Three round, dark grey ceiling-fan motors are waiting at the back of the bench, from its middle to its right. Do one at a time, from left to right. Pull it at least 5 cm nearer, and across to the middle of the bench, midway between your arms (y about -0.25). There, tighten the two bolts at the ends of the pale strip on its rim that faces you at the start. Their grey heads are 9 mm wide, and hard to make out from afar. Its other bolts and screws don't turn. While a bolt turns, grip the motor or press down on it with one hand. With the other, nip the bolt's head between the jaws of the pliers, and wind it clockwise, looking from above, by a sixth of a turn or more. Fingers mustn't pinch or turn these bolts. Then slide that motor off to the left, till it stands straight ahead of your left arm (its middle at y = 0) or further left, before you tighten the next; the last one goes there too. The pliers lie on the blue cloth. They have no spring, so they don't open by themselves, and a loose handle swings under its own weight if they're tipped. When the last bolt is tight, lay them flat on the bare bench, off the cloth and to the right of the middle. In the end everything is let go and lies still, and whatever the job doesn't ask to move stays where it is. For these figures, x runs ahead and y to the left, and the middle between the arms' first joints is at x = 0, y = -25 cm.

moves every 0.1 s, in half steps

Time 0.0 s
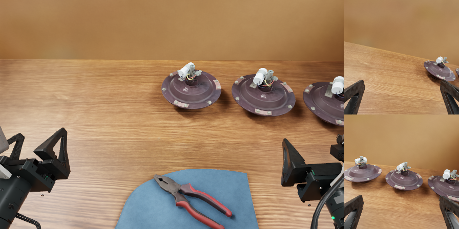C548 R561587314498508600600492502094 L440584314509506599596474493093

R493502513496498499500 L511504497496502501500
R484504524492494497500 L524508493490504504500
R465518550476488495500 L550510485483506511493
R452516571469486494500 L563500481480506517493
R436504598466480491493 L575490475474504522489
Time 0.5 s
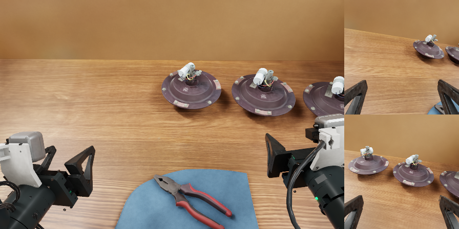C548 R555592322491523597599491512092 L455593310524525594596478482085

R428500616465478489493 L575490475468498525492
R421496629463474488492 L580496476466494525489
R413492631465472489500 L581496480466490522493
R407488631466468491494 L591494485466490516489
R403490633466466494500 L605492485466494511492
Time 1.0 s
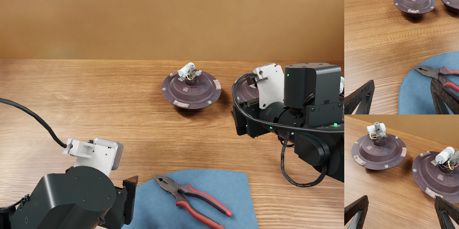C548 R540598348481558579595490530081 L476601301521562576596499474068

R400492632465464495494 L619494482465498506489
R397494632465464495500 L629500478460502505493
R404490620470466498495 L625502477462506501492
R412490607477468500500 L619502477463508499495
R431488581484474501500 L592500481472506497495
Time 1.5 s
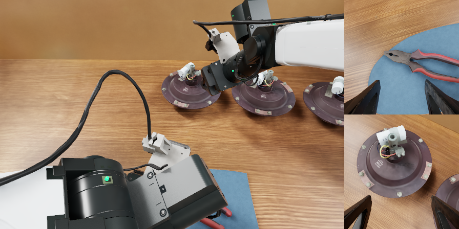C548 R525602372472580554587498548074 L497606296513583555595506469054

R444488560491480503500 L574496484477506494500
R461488532497486503500 L547490491487502493500
R473488518501490504500 L533486496495502491500
R477492508501492504500 L524484499497500491500
R481494507501494504500 L521484502499500493500
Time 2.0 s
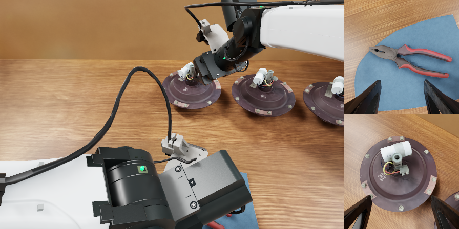C548 R521601377470581550585499553074 L502607294513587548594504467053

R483498505501494504500 L521482505502500493500
R483498505501494504500 L521482505502500493500
R484498504 L517486503
R489496503 L510492502
R494496503 L504496501
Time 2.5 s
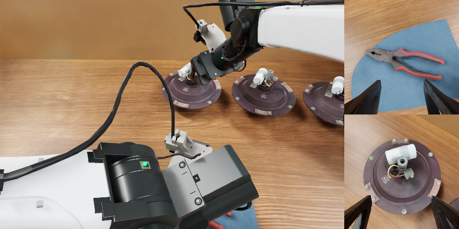C548 R519601377467581549584500555074 L504605295516586548594501467053

R497496503
hold
hold
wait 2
R498510507501496499500 L501504501497492500500
R495518515501494499500 L503506503496486499500
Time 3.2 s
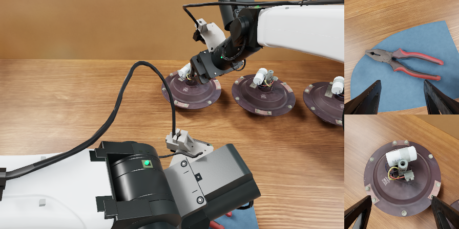C548 R518601378467580549583500556074 L505605295515586548595501468053

R490534527500488497500 L500516506490470498500
R485546534499484499500 L497522508487456496500
R482548534499482499500 L501528513482438493507
R482546531500482500500 L501532516478426488507
R484534527500486500500 L502534520478416485507
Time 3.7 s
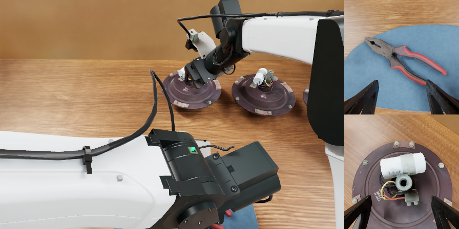C548 R514611384463581545577500564074 L506610296502591541600499498060

R487526524501488501500 L500536520476410484500
R488518520501490501500 L501538518475408485506
R488516514500490500500 L501538516475408485505
R491512511500492500495 L503540514475410485506
R494510506499494499495 L500540511475410485500
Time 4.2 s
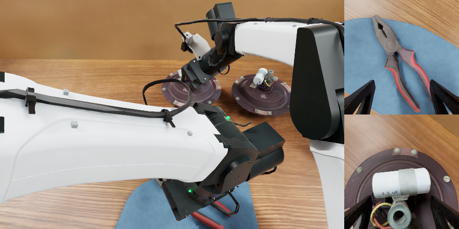C548 R512614389460580544573499568070 L509617301490597524586496551068

R497508500 L500536508476416490505
R500506497 L500532506478424491500
R500506494 L500526503482442493500
R500506494 L497520500486456494500
R500506494 L493512498490472498500
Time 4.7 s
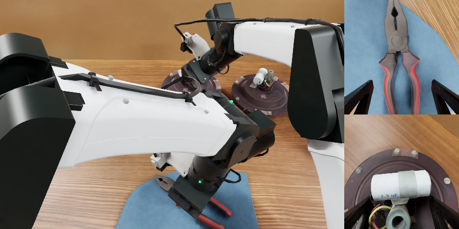C548 R512615389460581544573499569069 L510622303489599510560499580072

R500506494 L492508497493482498500
R500504497 L490506498496490501500
R500504497 L489506500496494501500
L489506500497496503500
L489506500497496503500
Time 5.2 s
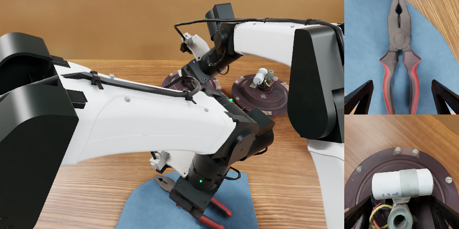C548 R512615389460581543572499569069 L510622303490599508556499583072

L489506500
L490506498
L492506497
L493506496
L494506497
L494504497
L494504497
L494504497
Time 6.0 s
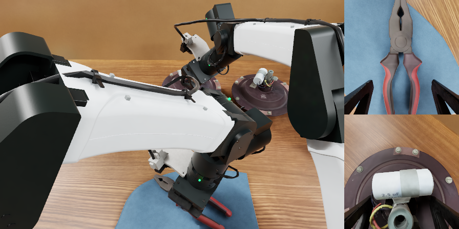C548 R511615389460581543572499569069 L509622303489599507555500583072

L496504496
hold
hold
hold
hold
R501500499500500500460 L496510501
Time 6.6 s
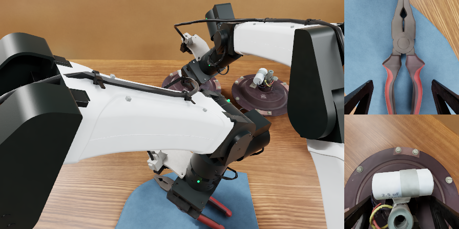C548 R511615389460581543572499569059 L508623302488599507555501583072

R501502499500500500460 L493520501
R490456507510498507460 L493528501
R483408519521496510463 L497530503
R471364519532494516463 L500532503
R460318519541490522463 L501530504
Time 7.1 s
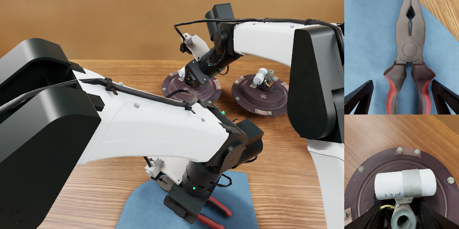C548 R511615389459581542572500569039 L507629302488599506555502584072

R457324505539490521490 L506518506
R455330493539490521490 L507508507
R448334475538488522490 L508500509
R441338459534488520490 L508498509
R435342441531486520490 L510498507
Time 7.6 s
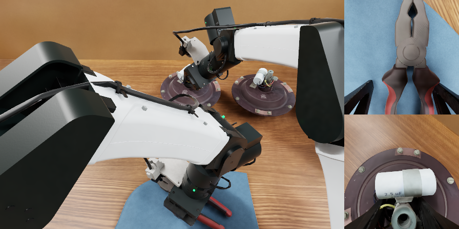C548 R510615384459579545572498570039 L507631302487599506555502584072

R431346431528486520490 L508498509
R431348428529486522490 L508498509
R433352431529486522490 L510498507
R439354439528488523490 L510498507
R443356447528490523490 L508498509
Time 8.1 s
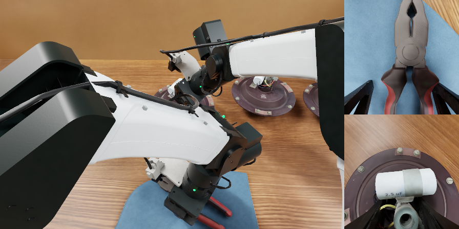C548 R503615369457580543568497573039 L507631302487599506554502584072

R447356459528492526490 L507498507
R451358469528492526490 L503498503
R455358482526492525490
R459358489526494525490
R469382494522496520490
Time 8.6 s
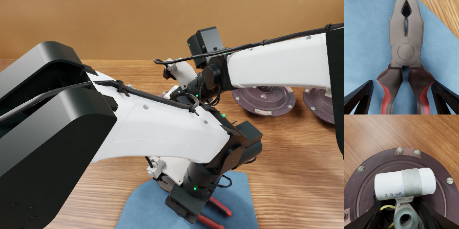C548 R501615362457580542568498573039 L508631303488599506555502584072

R477408494517496517490
R485432493511498512490
R492456489505500509490
R500478483501502504490
R508502476494502500490
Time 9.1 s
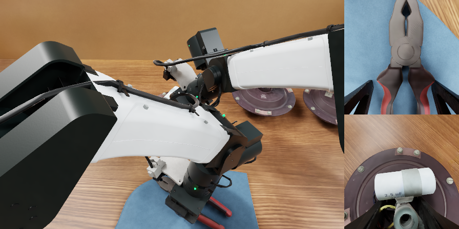C548 R501615361457580542568498573039 L508631303488599506555502584072

R506500477494502500490
R505500479
R505498479
R505498479
R505498479
R505498479
R505498479
R505498479
R504500490497502500504 L503498500500500500466
R501502501500500500500 L503498500500500500466
L500494500499500501483
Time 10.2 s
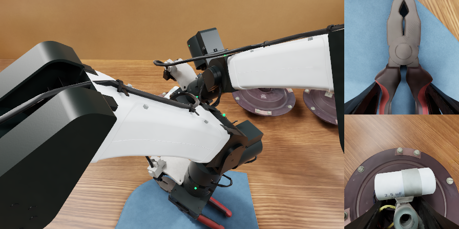C548 R501615361457580542568498573039 L508631303488599507555501584054

L500488500499500501485
R501502499499500499490 L504474501499502499485
L506462503499504499485
R500502500500500500504 L504460504500522497490
L503460506503538494490
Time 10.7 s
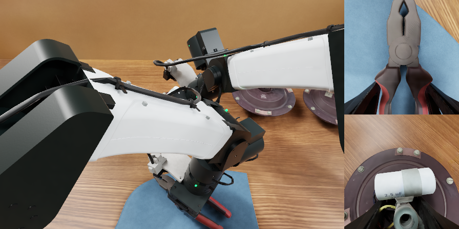C548 R501615361457580542568498573039 L507629303486599505559504581054

L494464506502560493490
R501502499500500500490 L487466504503576494490
L477474500501588496490
R501502499500500500504 L472482499501592499490
L470488501501588501490
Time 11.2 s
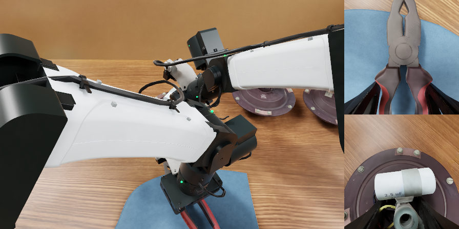C548 R501615361457580542568498573039 L505627302493599509589503545054

L475492500501582499490
R501502499499500499490 L480502500501562499490
L483510497501544499490
R500502500500500500504 L489512497501526499490
L492510497500514497490
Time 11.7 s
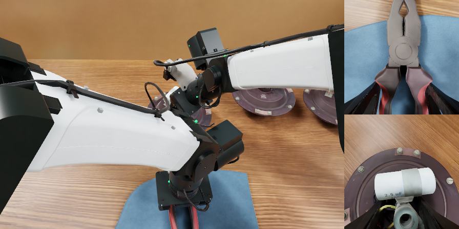C548 R501615361457580542568498573039 L503630302496599511599502514054

L493506498500506497490
L493504498
L492502497
R501502499500500500490 L492502497
L492502497
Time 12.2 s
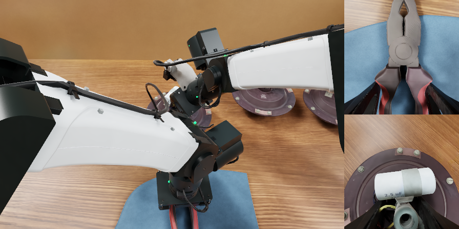C548 R501615361457580542568498573039 L503631303497599512599501512054

R501502499499500499504 L490502496
L490502496
L493502496499500501515
R500500500500500500490 L493502496497500503515
L493502496499500501511
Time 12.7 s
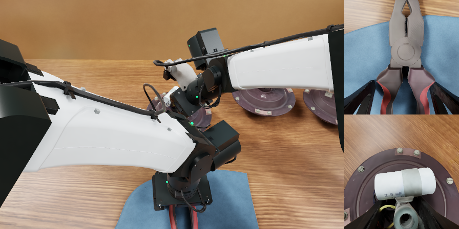C548 R501615361457580543568498573039 L503631303498599512599501512067

R500502500500500500504 L497500497
L497500497
hold
L501492499499500501510
L501484499499500501510
